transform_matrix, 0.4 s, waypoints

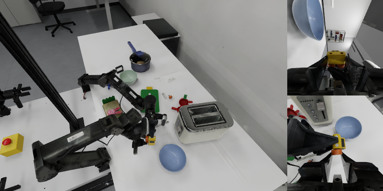R 234 -320 111, 52 -22 -83, -39 -92 0, 24. L 265 -324 123, -37 -93 1, 6 -1 100, 54. Camera 123 -568 798, 24 58 -78, 92 -39 0
right matrix: 0.762 -0.388 0.519 0.234 -0.319 -0.922 -0.221 -0.320 0.564 0.003 -0.826 0.111; gripper: 0.024
left matrix: 0.928 0.062 -0.367 0.265 -0.367 -0.011 -0.930 -0.324 -0.062 0.998 0.013 0.123; gripper: 0.054

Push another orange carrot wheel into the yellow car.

right matrix: 0.764 -0.385 0.518 0.225 -0.316 -0.923 -0.219 -0.317 0.562 0.004 -0.827 0.123; gripper: 0.039
left matrix: 0.923 0.063 -0.379 0.264 -0.379 -0.012 -0.925 -0.325 -0.063 0.998 0.013 0.123; gripper: 0.014
